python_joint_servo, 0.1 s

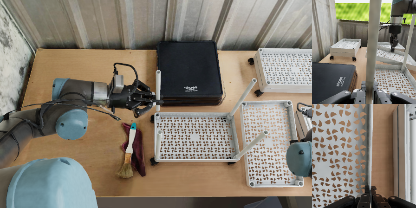R joints -92 -83 -136 -52 90 -180, 345 -450 71, -2 0 -100, -3 -100 0, 4. L joints -79 -106 -122 -62 21 -68, 508 15 157, 6 -94 -34, -100 -6 -1, 13. Camera 120 52 878, 46 -3 -89, -3 -100 2
right.servo_j([-1.611, -1.450, -2.371, -0.905, 1.572, -3.149])
right.gripper.move(0.004)
left.servo_j([-1.379, -1.847, -2.124, -1.089, 0.368, -1.183])
left.gripper.move(0.013)

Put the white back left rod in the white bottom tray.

right.servo_j([-1.611, -1.453, -2.370, -0.905, 1.573, -3.150])
right.gripper.move(0.000)
left.gripper.move(0.000)
